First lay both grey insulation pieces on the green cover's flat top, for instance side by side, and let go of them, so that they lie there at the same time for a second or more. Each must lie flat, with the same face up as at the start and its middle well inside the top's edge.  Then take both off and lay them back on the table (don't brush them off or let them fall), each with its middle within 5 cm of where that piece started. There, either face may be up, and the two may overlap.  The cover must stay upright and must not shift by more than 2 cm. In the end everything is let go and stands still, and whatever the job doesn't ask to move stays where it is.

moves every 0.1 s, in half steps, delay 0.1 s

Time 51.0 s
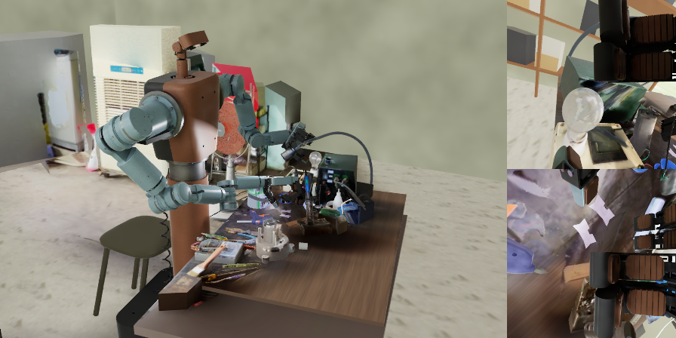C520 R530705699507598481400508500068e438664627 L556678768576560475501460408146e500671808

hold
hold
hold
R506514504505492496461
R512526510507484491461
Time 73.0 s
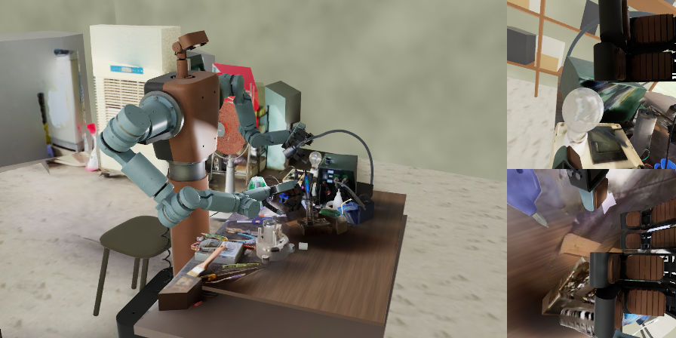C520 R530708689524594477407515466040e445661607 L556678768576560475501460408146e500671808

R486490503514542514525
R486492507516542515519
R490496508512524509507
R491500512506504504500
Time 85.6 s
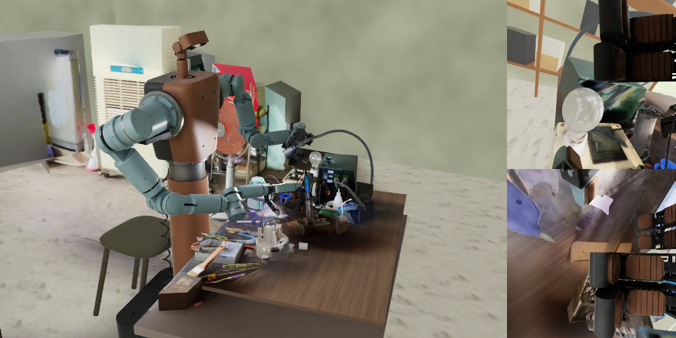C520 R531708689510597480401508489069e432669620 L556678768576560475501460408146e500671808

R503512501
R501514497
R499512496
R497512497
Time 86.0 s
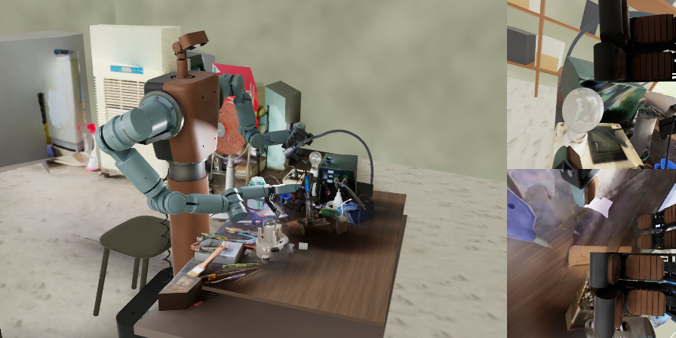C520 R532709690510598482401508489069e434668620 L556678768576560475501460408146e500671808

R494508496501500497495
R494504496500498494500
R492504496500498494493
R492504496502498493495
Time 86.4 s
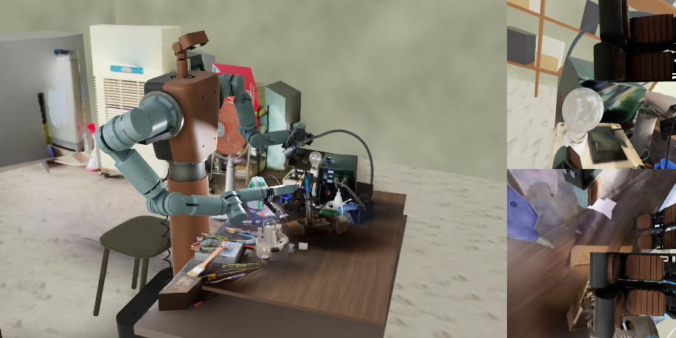C520 R531710690514597482401512488063e434668618 L556678768576560475501460408146e500671808

R493504498502496493493
R495504498500496494495
R497504497501498496493
R497504499501498497495
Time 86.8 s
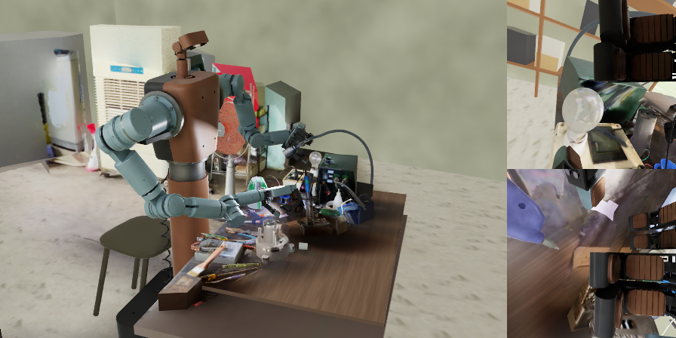C520 R530710690519597484402517486051e434669615 L556678768576560475501460408146e500671808

R497506499501496496492
R497506497501496496494
R497504497
hold
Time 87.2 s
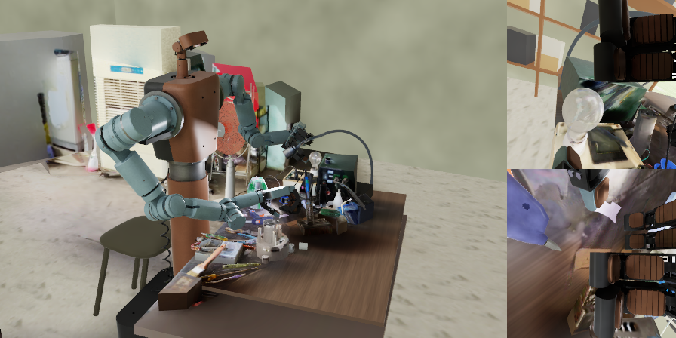C520 R529711689522597486403520484041e434668614 L556678768576560475501460408146e500671808

hold
hold
R497502503
R492502507
R490500508
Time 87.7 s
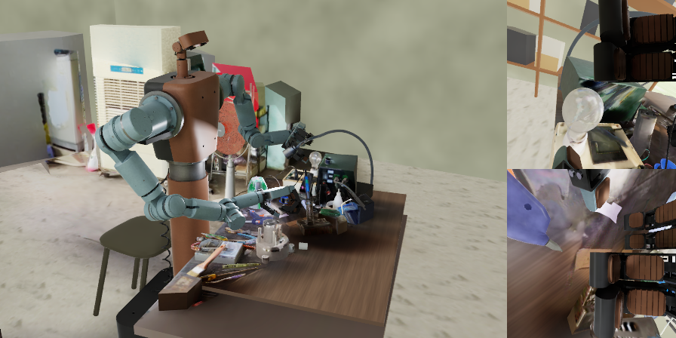C520 R528711690522596486403520484040e434669614 L556678768576560475501460408146e500671808

R490500508
R494490506
R497480503
R504480501496504512519
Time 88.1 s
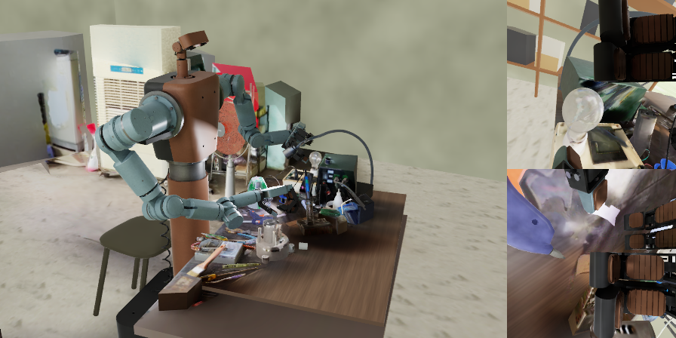C520 R527710691522596485403519483041e432670615 L556678768576560475501460408146e500671808

R512480498492510524517
R510480503499506515520
R508484505508502504514
R508498499500500500506
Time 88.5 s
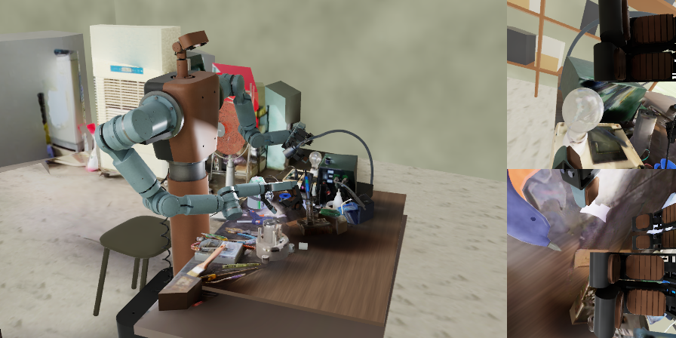C520 R528707691511597480401508487066e429670621 L556678768576560475501460408146e500671808

R502506499
hold
hold
hold
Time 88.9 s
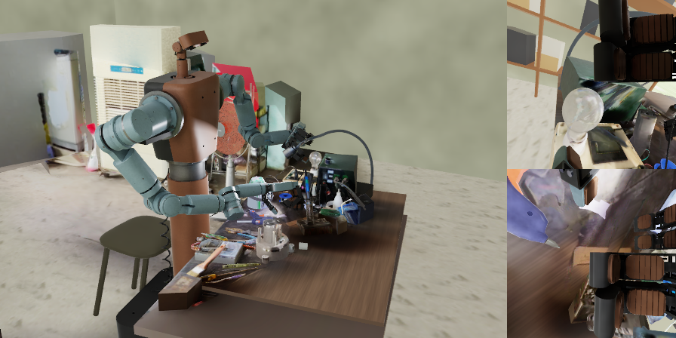C520 R529707690511597480401508487069e430670620 L556678768576560475501460408146e500671808

hold
R501502497
R502502495
R501502496
R500500500
hold
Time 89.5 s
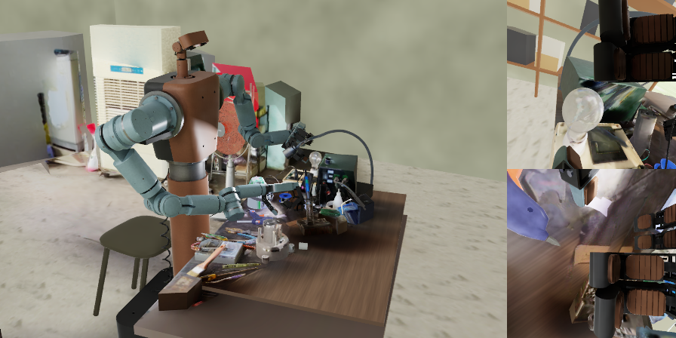C520 R529708689511597480401508487069e430670620 L556678768576560475501460408146e500671808

hold
R500504500
R500506500
R502510499
R501514497
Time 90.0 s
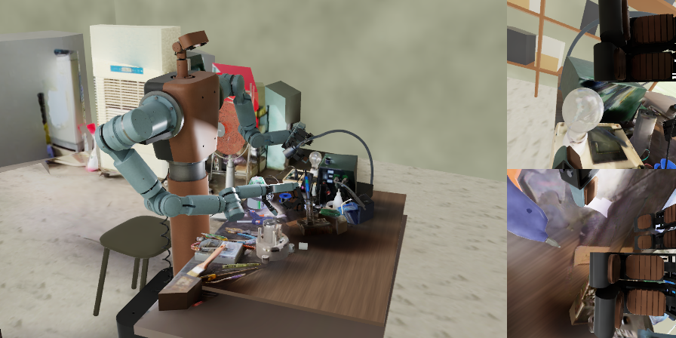C520 R529709690510598481401508487069e431670619 L556678768576560475501460408146e500671808

R499512496
R497510497
R494506496501500497496
R494504496502500493500
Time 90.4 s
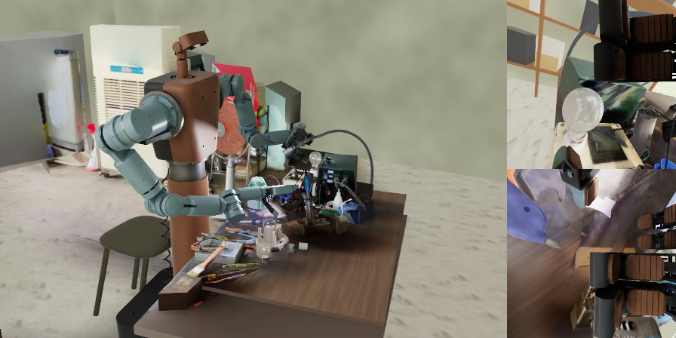C520 R529710689511598482401509487067e432670618 L556678768576560475501460408146e500671808

R494504496502498493493
R493504498502496493494
R495504498500496494493
R494504496501496496495
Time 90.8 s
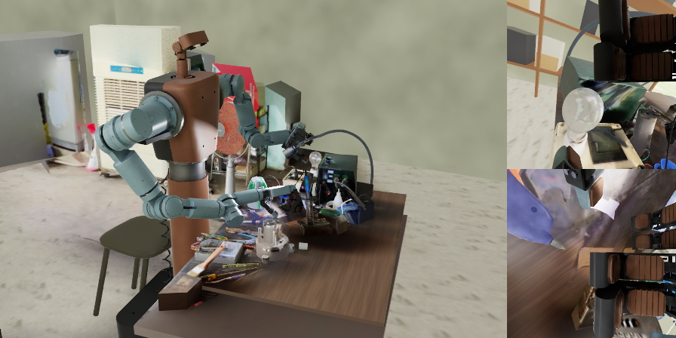C520 R528710689517597484402515486057e432670614 L556678768576560475501460408146e500671808

R495504498501498496493
R495504498499498496495
R496504499501496496492
R497504499501496496495
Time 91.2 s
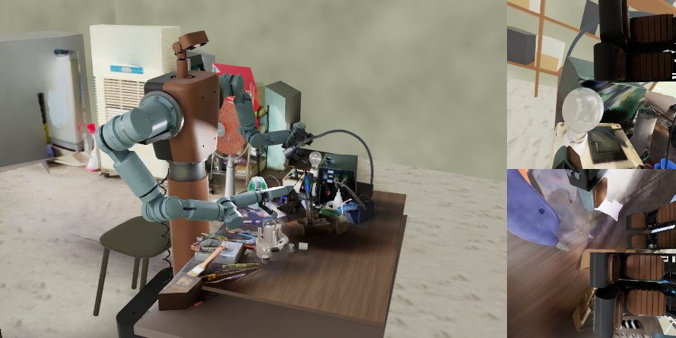C520 R527711689520597485403518484045e432670612 L556678768576560475501460408146e500671808

R499504498
hold
hold
hold
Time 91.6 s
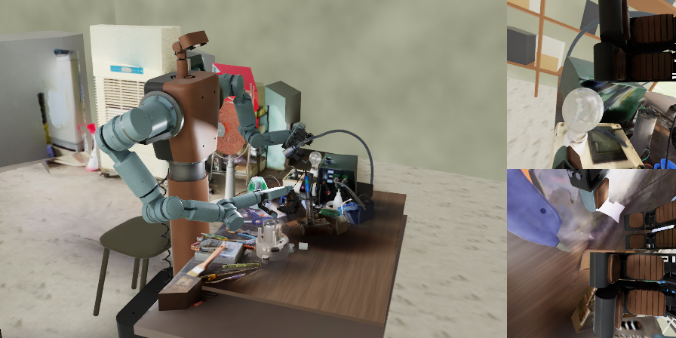C520 R527711689522597486403519483041e433669611 L556678768576560475501460408146e500671808

hold
R500490500
R500480500
R504480501496506512518
R511482500492510524517
R510480509501506515519
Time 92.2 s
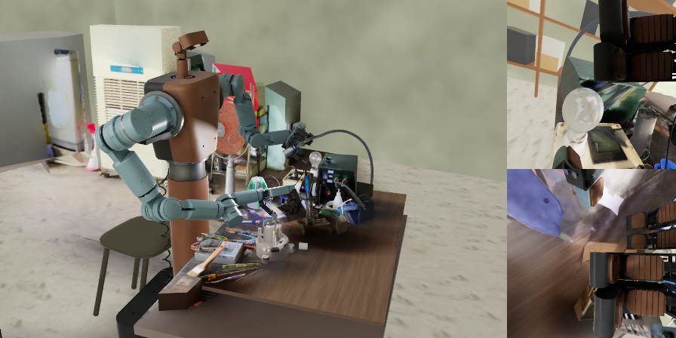C520 R528710686515596479402512485053e431670613 L556678768576560475501460408146e500671808

R510484509506502504513
R507498502500500500506
R503506501
R500504500
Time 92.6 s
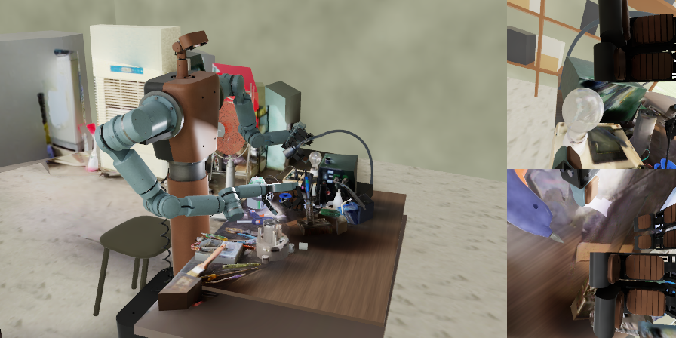C520 R529707688511598481401508486069e430670618 L556678768576560475501460408146e500671808

hold
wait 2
R502502499
R503504497
R503502497
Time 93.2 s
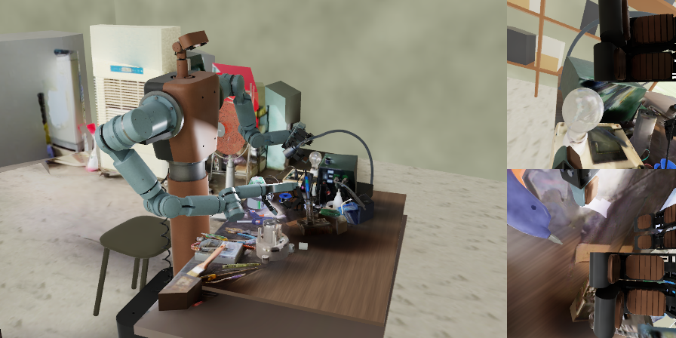C520 R529708689511598481401508486069e430670618 L556678768576560475501460408146e500671808

hold
hold
hold
R500502500
R498504501
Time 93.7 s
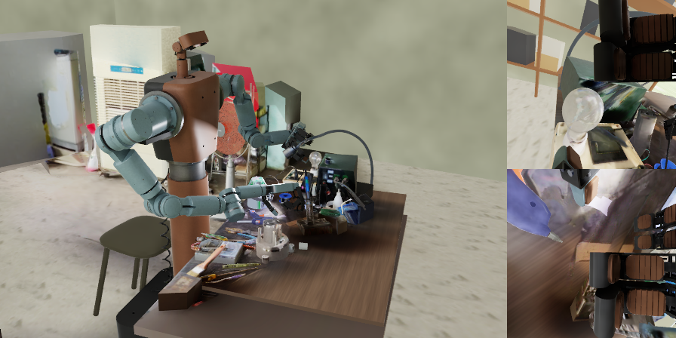C520 R529708688511597481401508486069e431670617 L556678768576560475501460408146e500671808

R499510498
R499516496
R498514494
R498510494
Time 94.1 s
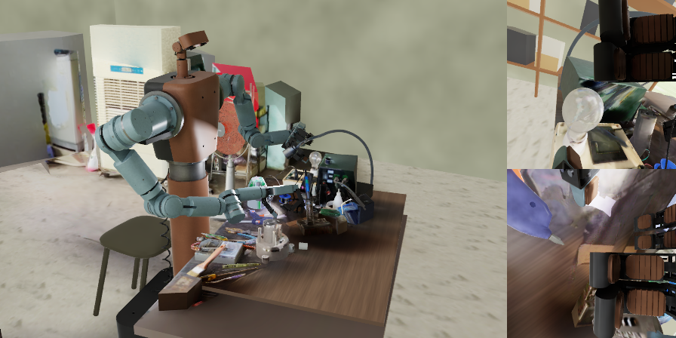C520 R529710688511598482401508486068e432670616 L556678768576560475501460408146e500671808

R496508495501500497496
R494504496502498495500
R492504496500498494493
R493504498499498492495
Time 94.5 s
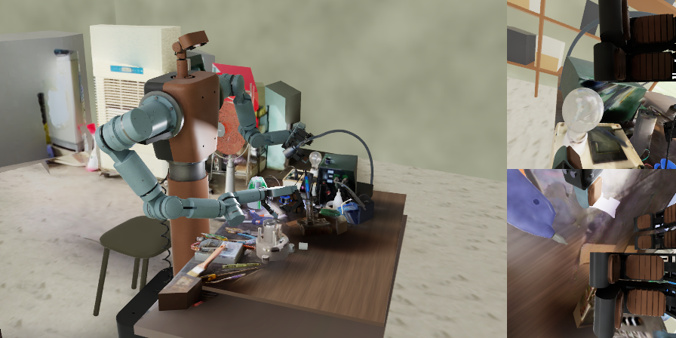C520 R528710687514598483402512486063e432670614 L556678768576560475501460408146e500671808

R493504498502496495492
R494506496502496495494
R497504497500498494493
R496504499499498496495
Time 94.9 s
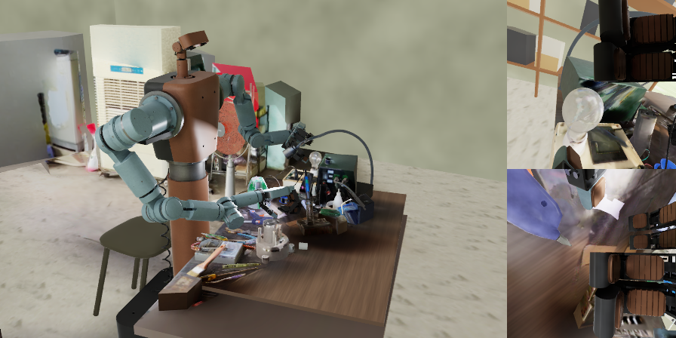C520 R527710687519597485403517484051e432670611 L556678768576560475501460408146e500671808

R496504499501496497492
R497504497501496496494
R499504496
hold
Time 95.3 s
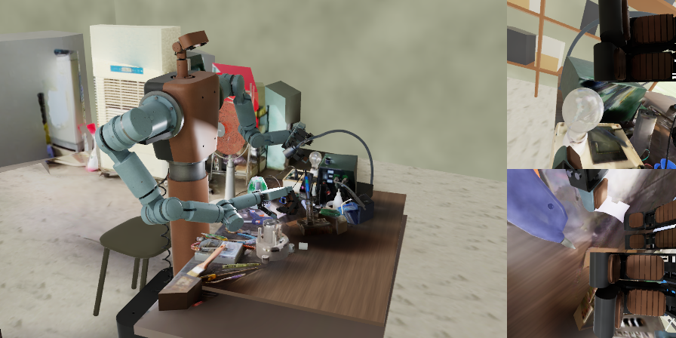C520 R526711687522597486404519482041e433669610 L556678768576560475501460408146e500671808

hold
hold
R499504498501498502495
R497506499499496503495
R497506499497494499492
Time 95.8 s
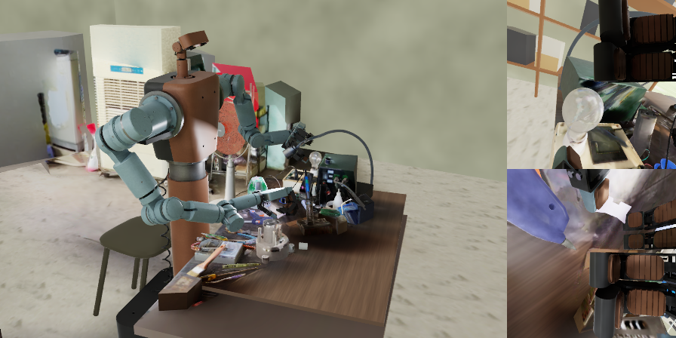C520 R526712687522597486404519481037e433669609 L556678768576560475501460408146e500671808

R497506499500492500493
R503504501499492496489
R508502504500492494491
R511500502501496497488
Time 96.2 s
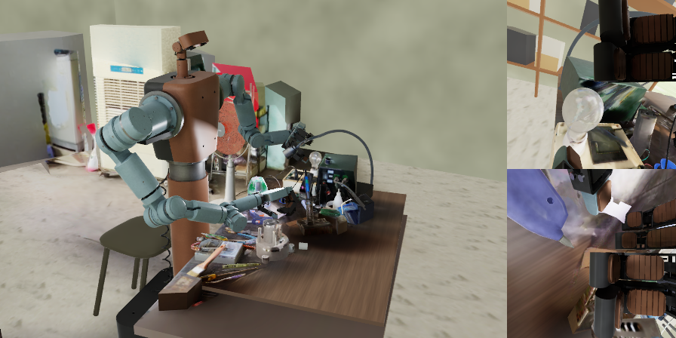C520 R526712688525596487405521476024e436667607 L556678768576560475501460408146e500671808

R514498503500500500490
R515498505500500500488
R515500505500498500488
R510494503
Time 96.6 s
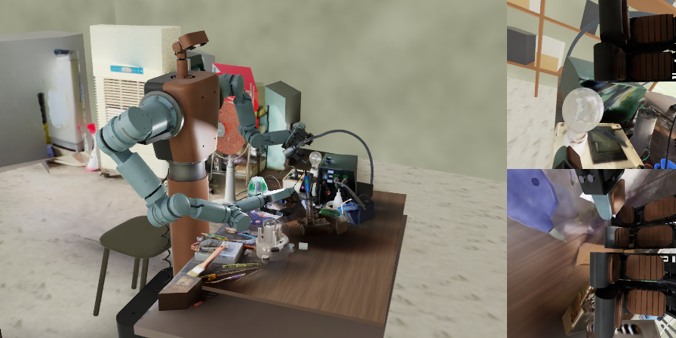C520 R529713688525596486406521475000e439666608 L556678768576560475501460408146e500671808

R503484501
R498482501
R498480501
R500490500
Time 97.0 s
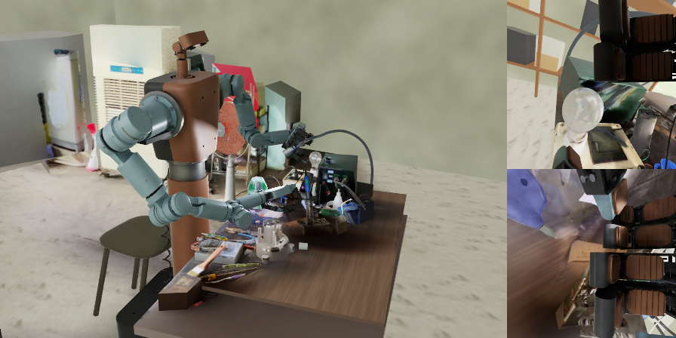C520 R530709688526596486406522474000e440665608 L556678768576560475501460408146e500671808

hold
hold
hold
R471482508499488503500
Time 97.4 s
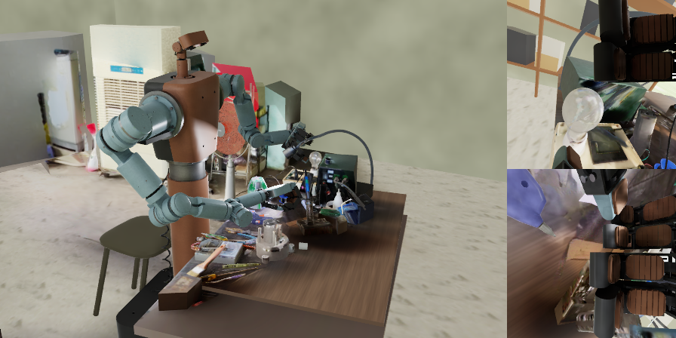C520 R530708689526596486406522474000e440665606 L556678768576560475501460408146e500671808

R444464516495476504500
R431442521491468503500
R422430524489464504500
R434414528486472503500
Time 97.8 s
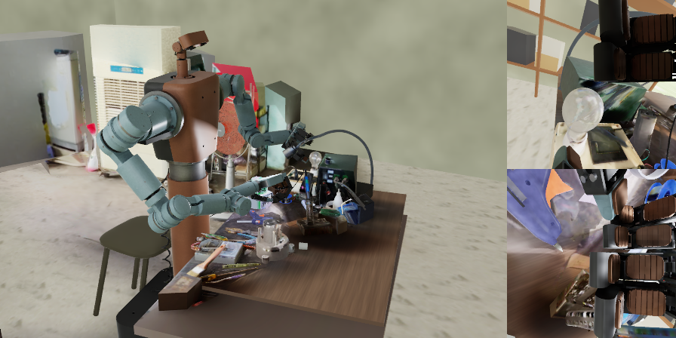C520 R517699693525596487412517455000e442663597 L556678768576560475501460408146e500671808

R451402530485482501500
R465406555483480506500
R476422575476478511500
R498454594474476510500
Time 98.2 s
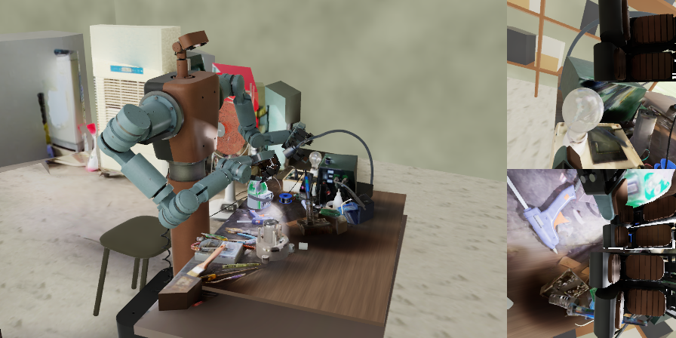C520 R507681702524594476421505439000e449657599 L556678768576560475501460408146e500671808

R518488608472476512500
R524510578481488507500e536440593
R521520552e493500569
R507516525
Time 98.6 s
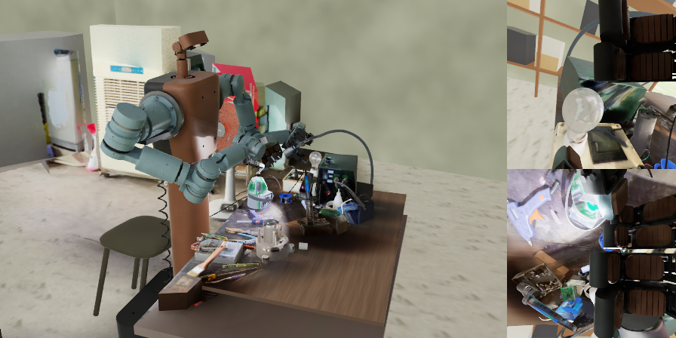C520 R510679720523591465430491430000e462641618 L556678768576560475501460408146e500671808

R499504504
hold
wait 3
R499502498
R499512498
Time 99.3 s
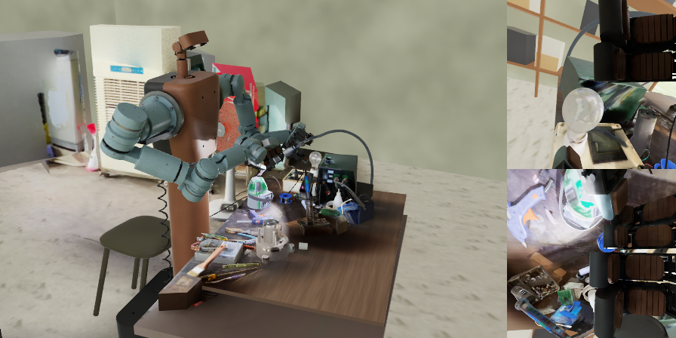C520 R511680722521591465429490430000e461642621 L556678768576560475501460408146e500671808

R499520498
R499518498
R500512500
R500504500503500501514
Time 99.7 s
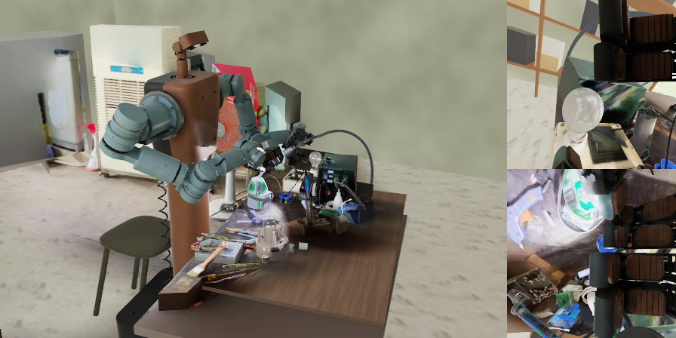C520 R511683722522591465430490430000e460644621 L556678768576560475501460408146e500671808

R500500500502500499506
R499498498500502500505
R499496498
R502494499500500500513
